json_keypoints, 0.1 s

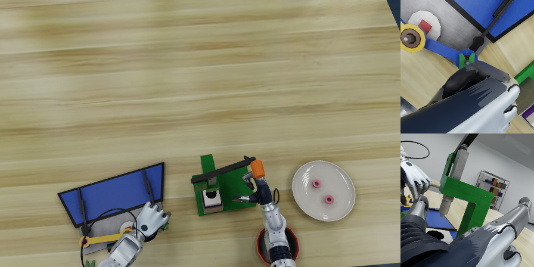R 335 -50 172, 18 94 28, 90 -27 34, 92, tips 24 40 136, 26 154 125, -1 78 86, -15 79 84, -29 84 78. L 247 171 99, 13 -4 -99, 79 -59 13, 33, tips -6 76 134, -9 123 133, 4 82 83, 18 84 81, 32 88 73. Camera 71 45 1030, 43 0 -90, -5 -100 -2
{"right": {"points": [313.9, -163.2, 137.7, 285.0, -34.9, 153.0, 385.9, -65.5, 190.6], "thumb": [23.8, 39.7, 136.0], "index": [26.1, 154.0, 124.6], "middle": [-0.6, 77.9, 85.7], "ring": [-15.0, 79.4, 84.0], "little": [-29.4, 83.9, 77.8]}, "left": {"points": [231.0, 176.1, 218.1, 267.7, 155.5, 102.7, 225.7, 186.9, 95.8], "thumb": [-6.1, 76.4, 133.5], "index": [-9.0, 122.6, 132.7], "middle": [3.8, 81.7, 83.3], "ring": [18.0, 83.7, 80.8], "little": [31.9, 88.1, 73.4]}}

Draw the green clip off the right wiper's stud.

{"right": {"points": [313.9, -163.4, 137.8, 285.1, -35.1, 153.2, 386.1, -65.8, 190.8]}, "left": {"points": [234.3, 168.0, 210.4, 270.4, 149.7, 93.8, 226.4, 186.0, 88.6], "index": [-8.8, 121.7, 132.6]}}
